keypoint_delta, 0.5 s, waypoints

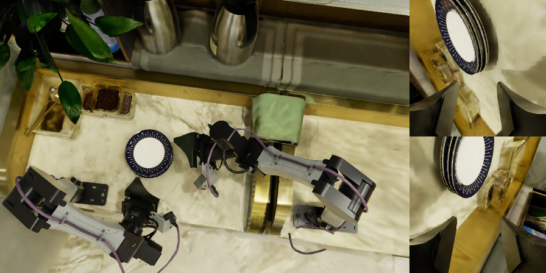R -65 981 222, -87 50 -3, -50 -87 0, 58. L -203 1016 94, 23 61 76, -18 79 -59, 51. Camera 1087, 0 97 24, 100 0 0

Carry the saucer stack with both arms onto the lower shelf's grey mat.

R488533497497496497502504493 L492527498502480526497460514
